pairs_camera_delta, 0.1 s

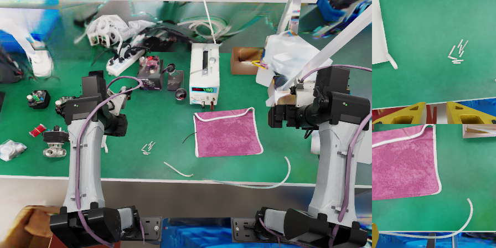R 316 -14 681, 0 6 100, 100 2 -1, 94. L -223 13 739, 2 17 98, 99 11 -4, 16. Camera 887, 0 -51 -86

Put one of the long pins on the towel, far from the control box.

L: position x=+8 y=+2 z=+44 rotation rx=-1.5 ry=+1.6 rz=+8.3 grip=-1
